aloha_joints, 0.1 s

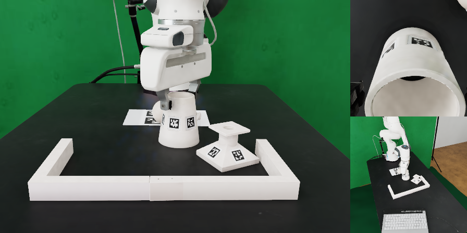R joints -26 14 23 -150 -19 163 5, 425 3 90, 0 0 -100, -79 61 0, 79. Camera 1092 -43 265, -95 5 -30, 5 100 2
[-0.454, 0.236, 0.394, -2.626, -0.326, 2.845, 0.094, 0.99]

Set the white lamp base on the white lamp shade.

[-0.465, 0.212, 0.415, -2.627, -0.297, 2.825, 0.077, 1.00]
